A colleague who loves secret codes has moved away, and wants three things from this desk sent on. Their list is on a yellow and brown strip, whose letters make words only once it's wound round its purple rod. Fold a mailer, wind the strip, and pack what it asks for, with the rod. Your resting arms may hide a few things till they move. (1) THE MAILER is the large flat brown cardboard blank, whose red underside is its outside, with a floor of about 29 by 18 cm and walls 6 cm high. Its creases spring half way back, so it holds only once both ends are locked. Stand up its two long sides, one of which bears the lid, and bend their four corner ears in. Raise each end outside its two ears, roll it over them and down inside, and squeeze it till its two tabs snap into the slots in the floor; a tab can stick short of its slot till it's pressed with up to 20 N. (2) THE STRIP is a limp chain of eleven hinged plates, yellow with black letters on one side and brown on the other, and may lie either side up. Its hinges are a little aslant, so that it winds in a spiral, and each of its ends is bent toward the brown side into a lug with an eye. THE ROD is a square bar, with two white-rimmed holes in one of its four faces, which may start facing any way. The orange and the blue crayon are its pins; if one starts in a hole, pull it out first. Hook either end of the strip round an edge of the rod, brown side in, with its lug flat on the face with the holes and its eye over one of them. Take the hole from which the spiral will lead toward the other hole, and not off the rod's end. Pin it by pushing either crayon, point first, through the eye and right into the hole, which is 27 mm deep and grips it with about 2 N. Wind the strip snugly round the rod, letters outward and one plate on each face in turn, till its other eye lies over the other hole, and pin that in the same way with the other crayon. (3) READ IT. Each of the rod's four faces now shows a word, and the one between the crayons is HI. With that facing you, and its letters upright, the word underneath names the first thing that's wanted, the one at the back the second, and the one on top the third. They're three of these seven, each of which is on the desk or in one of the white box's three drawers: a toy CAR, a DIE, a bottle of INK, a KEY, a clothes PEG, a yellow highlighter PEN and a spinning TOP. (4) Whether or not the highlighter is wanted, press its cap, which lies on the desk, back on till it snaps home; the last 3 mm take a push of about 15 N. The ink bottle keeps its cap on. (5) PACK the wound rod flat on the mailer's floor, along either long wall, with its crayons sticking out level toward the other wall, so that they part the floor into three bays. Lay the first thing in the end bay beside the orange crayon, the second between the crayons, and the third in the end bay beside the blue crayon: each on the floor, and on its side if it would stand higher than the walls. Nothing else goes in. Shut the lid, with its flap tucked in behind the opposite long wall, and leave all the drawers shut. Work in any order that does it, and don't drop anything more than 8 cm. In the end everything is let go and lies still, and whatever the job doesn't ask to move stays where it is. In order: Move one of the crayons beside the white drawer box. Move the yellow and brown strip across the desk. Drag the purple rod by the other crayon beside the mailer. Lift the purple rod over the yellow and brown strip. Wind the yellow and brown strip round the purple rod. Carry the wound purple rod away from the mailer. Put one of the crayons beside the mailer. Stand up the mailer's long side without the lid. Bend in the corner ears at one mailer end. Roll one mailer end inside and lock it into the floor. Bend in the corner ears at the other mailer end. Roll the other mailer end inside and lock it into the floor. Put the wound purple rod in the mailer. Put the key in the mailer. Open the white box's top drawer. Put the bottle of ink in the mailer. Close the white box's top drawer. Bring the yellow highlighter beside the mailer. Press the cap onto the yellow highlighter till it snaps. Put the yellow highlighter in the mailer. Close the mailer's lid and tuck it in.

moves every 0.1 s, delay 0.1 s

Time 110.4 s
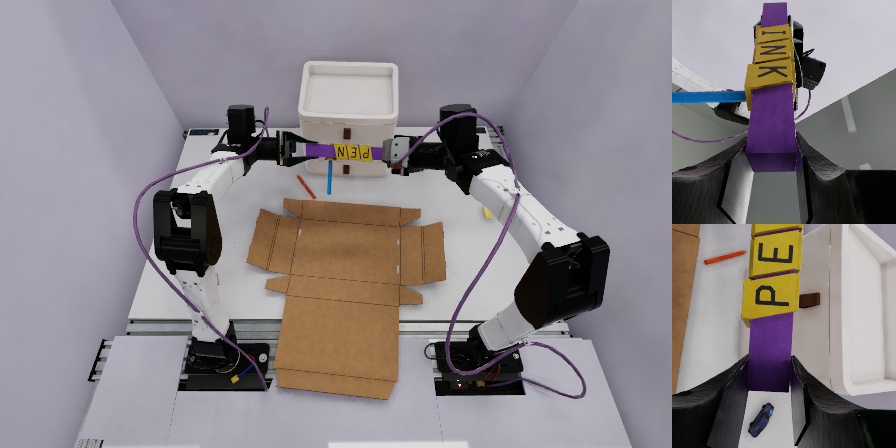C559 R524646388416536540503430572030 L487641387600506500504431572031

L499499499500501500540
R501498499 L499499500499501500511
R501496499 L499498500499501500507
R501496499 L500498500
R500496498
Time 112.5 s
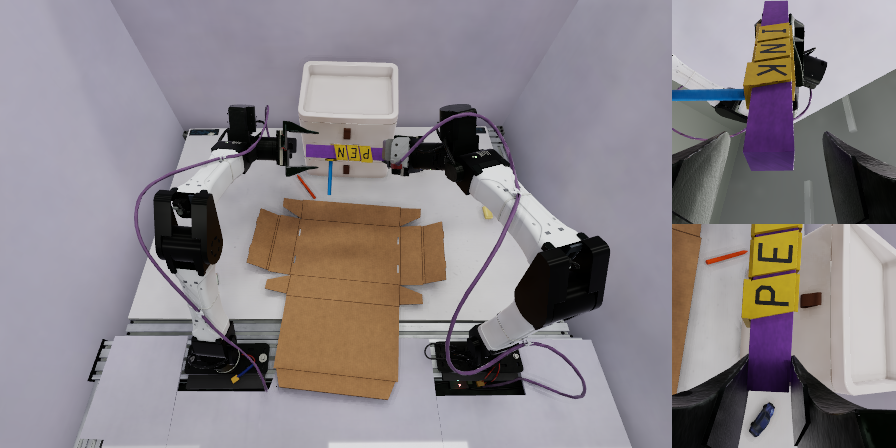C559 R524646388416537539503431572030 L487641387600506499505431573076

hold
L497507507
L495514515
L491525526
L486536532
R499508496495499499490 L485542527502488512460
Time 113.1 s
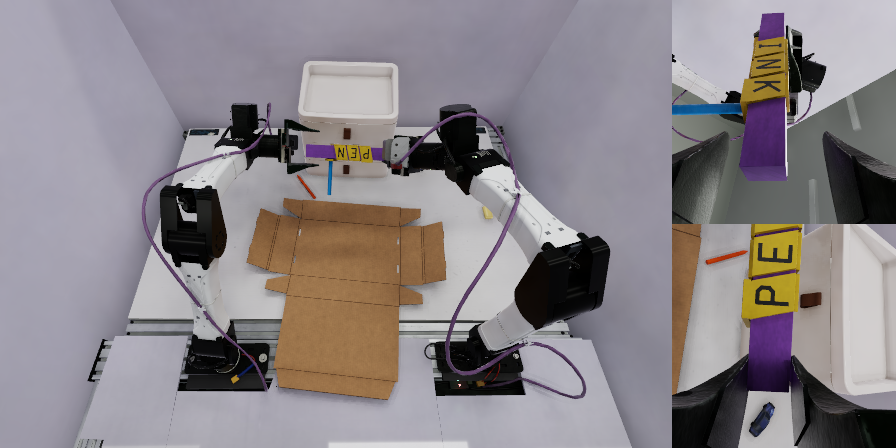C559 R524646388416537539503431572029 L487645392600506498506429571076

R499515490491498499490 L485544518506477525460
R498531478482496497490 L488543509511470538471
R497546468473494496490 L490540507515468547500
R496558459466492496490 L489535508520471553500
R494566454462491496490 L488538510520473557500
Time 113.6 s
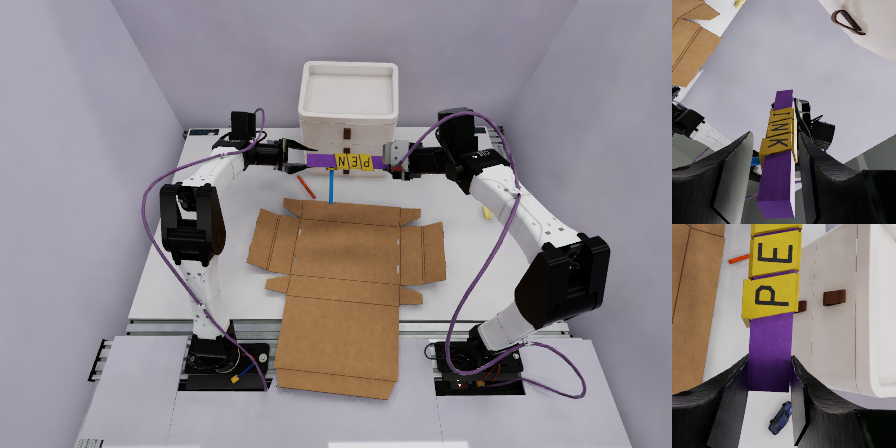C559 R525653382416544531500442582029 L483662399589539526513426566036

R493572451459490495490 L487547510518477560500
R493575448457490495490 L482553510516479562500
R493576448456490495490 L475554510515481564500
R494575449456490496490 L469551510515483565500
R495575457467492498490 L466545509516485566500
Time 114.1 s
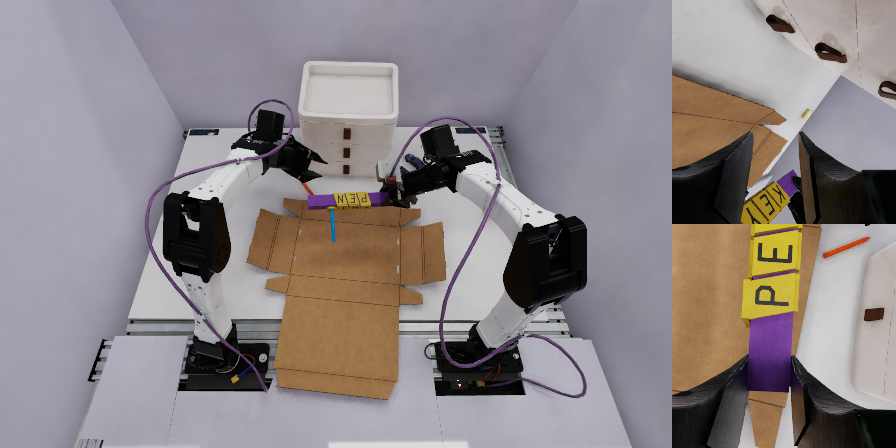C559 R524674371418557506491477597029 L487676401549573548547432556036

R495574463477494500490 L463541511516487567500
R496566471486496501490 L462541512516487567500
R495561479491496502490 L460543514515487568500
R494547488494497503490 L461535514515488563500
R494537490495497503490 L463521516517488557500
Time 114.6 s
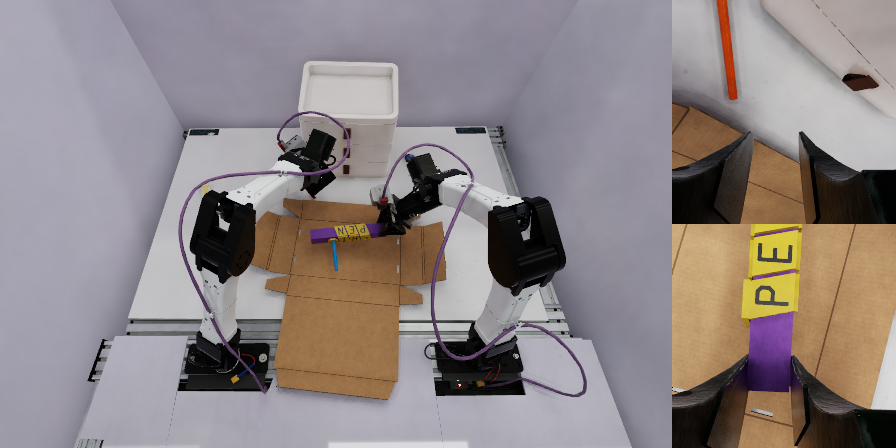C559 R524697363420559491487498599029 L485695401491578562581470550036

R495527488495498503490 L467503517517490544500
R495522487494498503490 L470491516516490533500
R496522484493498503490 L473483514513491522500
R497522482491498502490 L478481511511492515500
R497520481491498502490 L483484508508494510500
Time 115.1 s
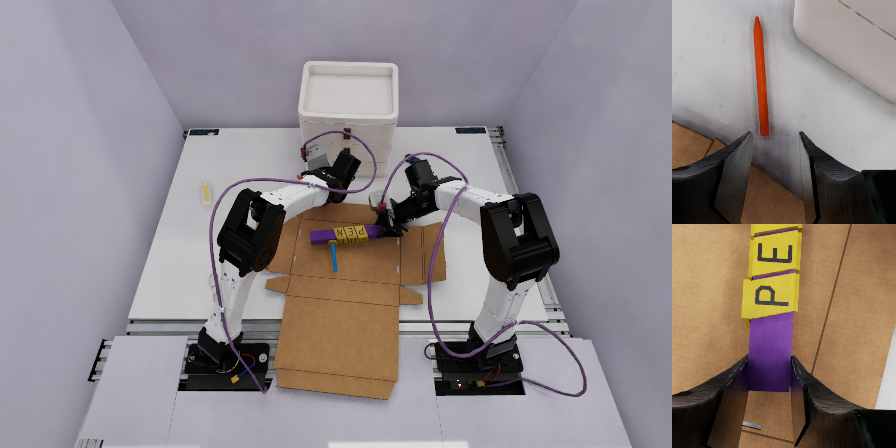C559 R523702365419559493487493599029 L480702404460560569586500551036

R497518481490498502490 L486488505506495508500
R498517480490498502490 L487490504505495507500
R498516480490498501490 L488491503505495507500
R498516480490498501490 L489492503505495506500
R498515481491498501490 L491494502504496505500
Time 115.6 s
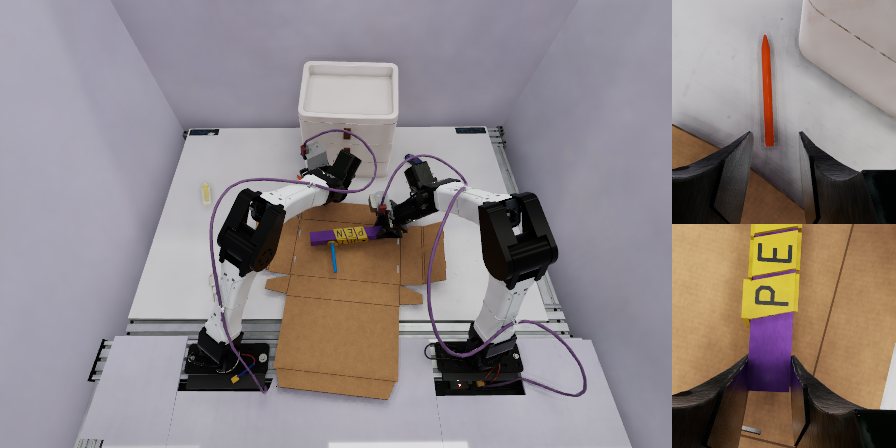C559 R523703364419558492486495599029 L479701405456557570585501552036

R499509486493498501490 L493496501502497503500
R499503492496499501490 L496498500
R500500497
R501500498
L499502498
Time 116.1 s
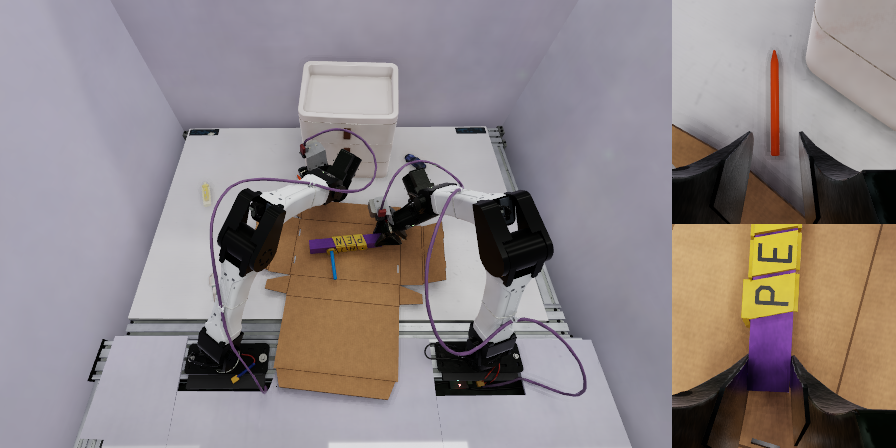C559 R522706360418556487485501599029 L477699406452552571584502555036

L499503498
L499503498
L500503498
L500503498
L500503498
L500502499
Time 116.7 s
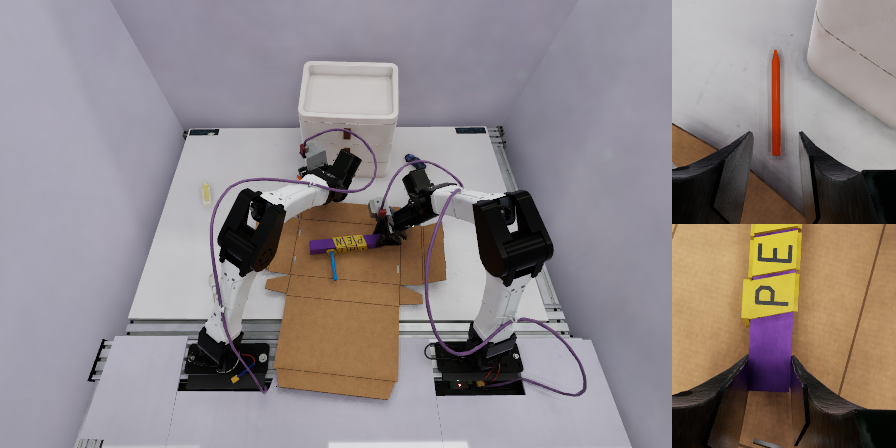C559 R522706360418556486484501599029 L477699406452553570584503555036

hold
hold
hold
L498505503500500500492
L495509507500499500492
L491516512500499500494
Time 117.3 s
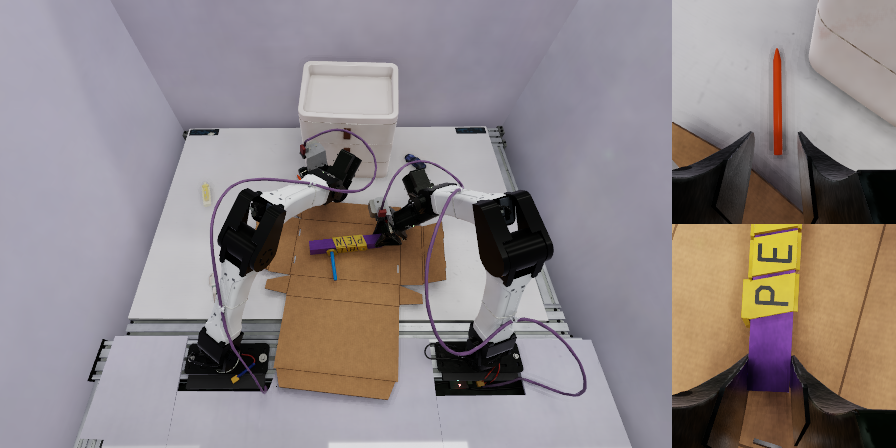C559 R522706360418556486484501599029 L476700406452553570584504555029

L489518516
L489514518502498498500
L492510518503499498500
L496506516503501498500
L499504516503501498500
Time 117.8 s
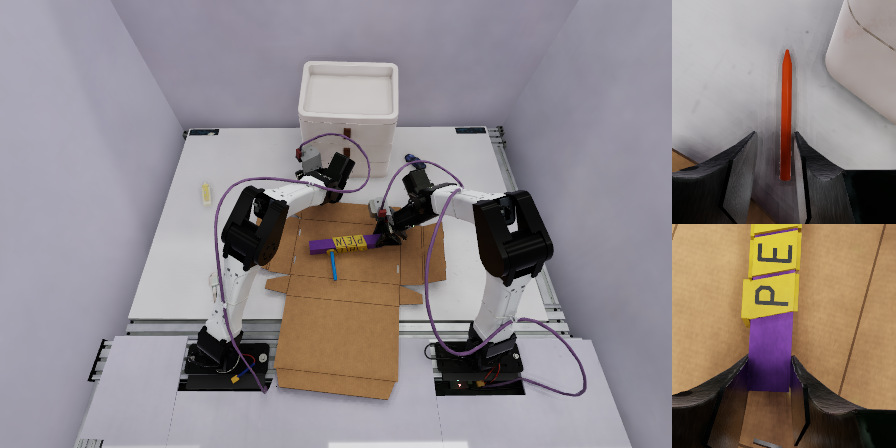C559 R522706360418556486484501599029 L472708409449554567582506558029

L499502514503502498500
L499501513503501498500
L498501513503501499500
L499501510
L500502509
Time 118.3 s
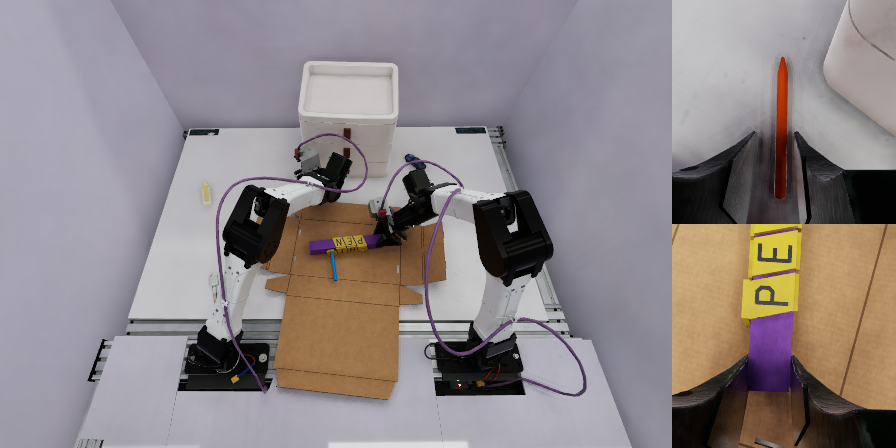C559 R522706359418556486484502599029 L471709411450554568582504557029

L499503507
L499504506
L499504505
L498505504
L498505504
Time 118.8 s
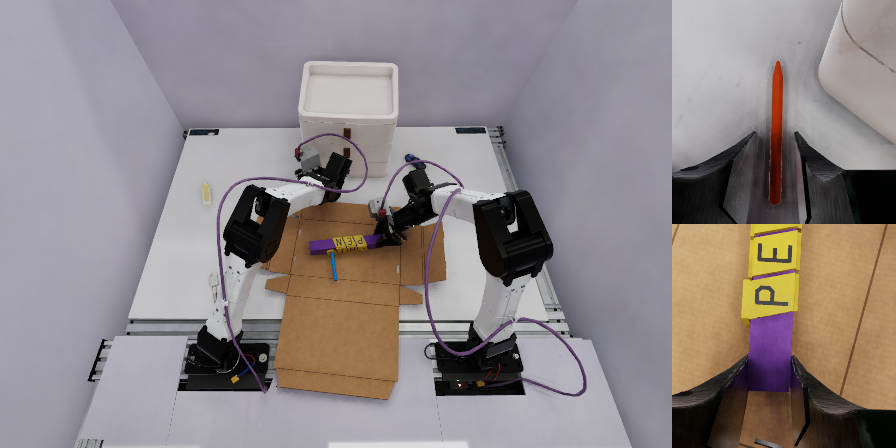C559 R522706359418556486484502599029 L471709412450553569582503557029

L498505504
L498505503499501500471
L498505503499501500471
L498505502499501500482
L497504501499501500493
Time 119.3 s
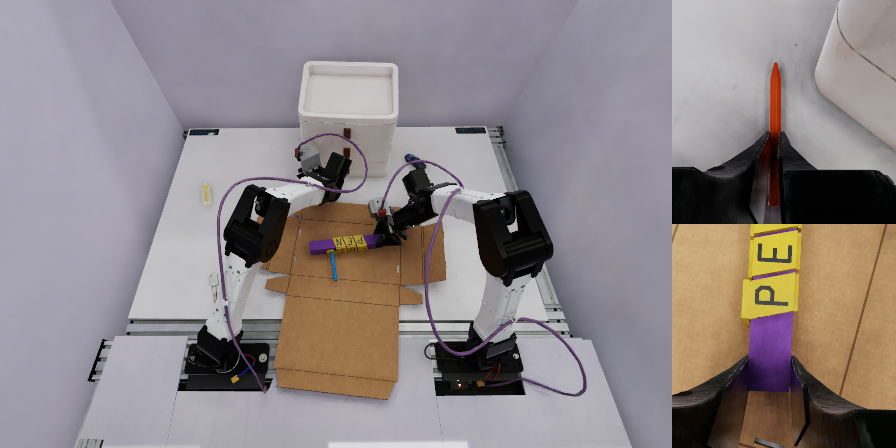C559 R522706359418556486484502599029 L472709413451552569582502557008

L498505500499501500493
L499504499499501500493
L499505497
L500504496
L499504496
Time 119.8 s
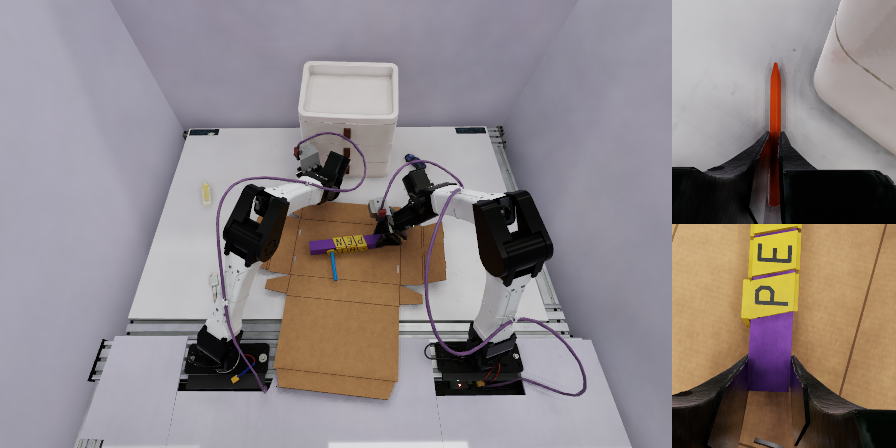C559 R522706360418556486484502599029 L471710414451552570583501556008

L499504496
L499504496
L500504495
L499504495
L499504495
L499487495
L500469495
L501448492499498499493
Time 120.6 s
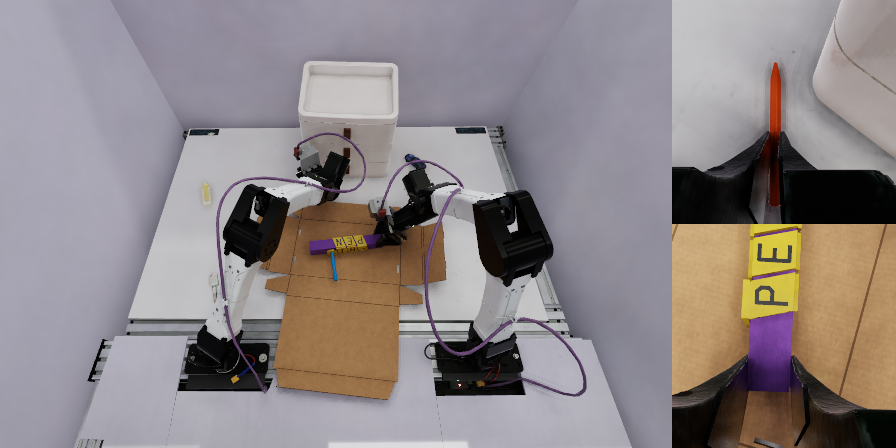C559 R522706360418556486484502599029 L471709414451552570582501557008

L503426489501497497493
L515420473505498493493
L527417459511500490493
L537430445513502488493
L544449434513504489493
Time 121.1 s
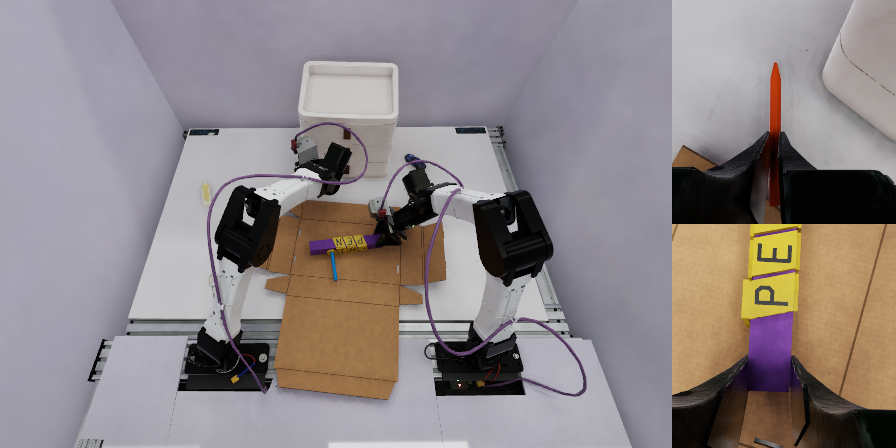C559 R522706360418556486484502599029 L473697406452555568583503556008

L542466434512504489493
L536474437511503490493
L534472440512504488493
L533467443514504487493
L534465442515505486493
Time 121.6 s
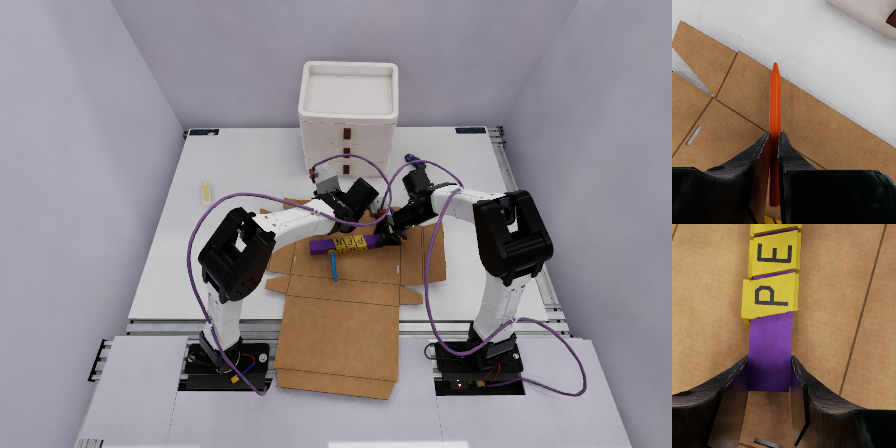C559 R522706360418556486484502599029 L490695379466558575589495544008

L537464444515505485493
L539467444514506484493
L538469444513507483493
L534472443511508484493
L534473442511509484493
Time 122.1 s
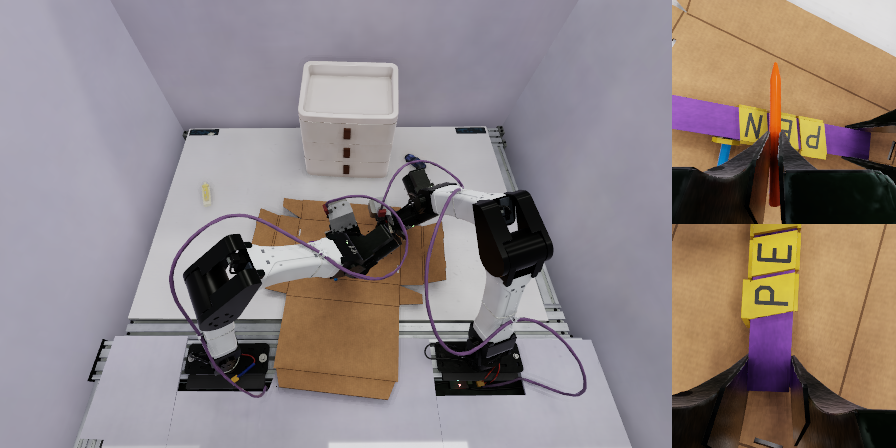C559 R522706360418556486484502599029 L504693354485556582594482529008

L535479445510509483493
L534487446509509482493
L525500464508504482493
L519509480508500482493
L513506497508496483493
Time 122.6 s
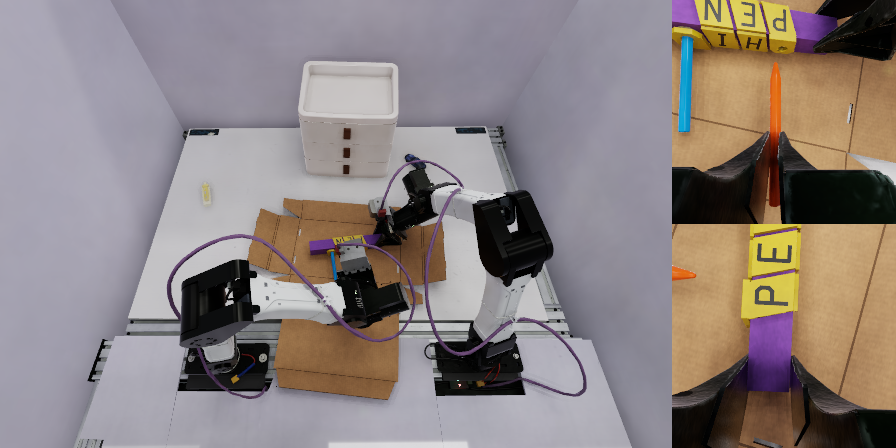C559 R522706360418556486484502599029 L515698331505555583595473512008

L510503505507494486493
L511494505507495488493
L510486504507496490493
L508483504507497491493
L506483504506497493493
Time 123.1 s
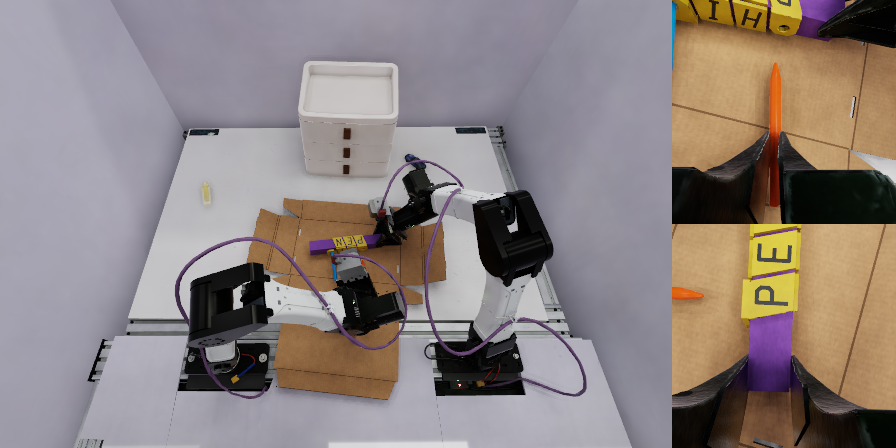C559 R522706360418556486484502599029 L517704330508553584592465514008

L505484503506497494493
L504483503506497495493
L504484503505497495493
L504486503504498496493
L505488501503499496493
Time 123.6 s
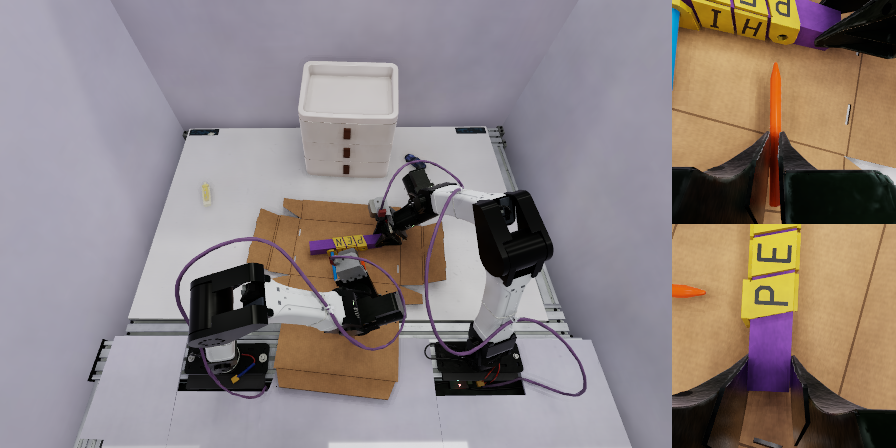C559 R522706360418556486484502599029 L516702331507550587591462515008

L505490501502500497493
L505491500501500497493
L504492501
L503494500
L501497500
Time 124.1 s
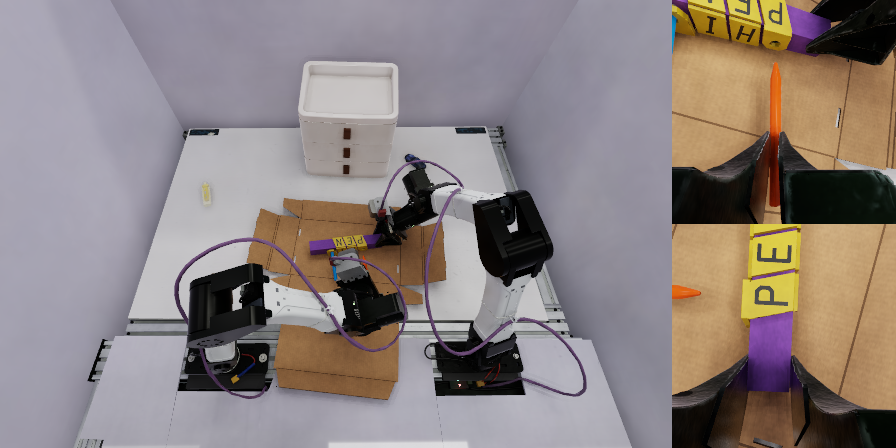C559 R522706360418556486484502599029 L517700332508548588590459514008

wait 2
L500502499
L500502499
L500502499
hold
L499502500
L499502500
L500502500
L500502499
L500502499
L501507500
L501512502
L502518508
L503524513
L500524514
